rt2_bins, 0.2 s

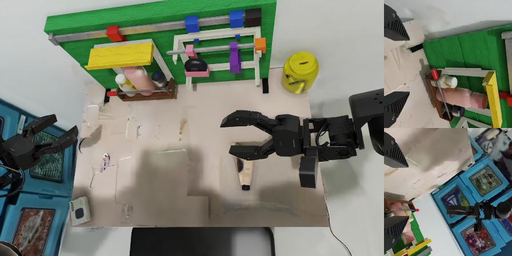R 342 -150 188, 8 96 -26, 55 17 82, 82. L 402 323 179, 75 -36 -56, -43 -90 0, 85. Camera 150 -205 829, 32 21 -93, 3 -98 -21

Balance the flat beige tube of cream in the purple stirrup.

0 121 119 114 85 118 153 60 128 128 128 128 128 128 52
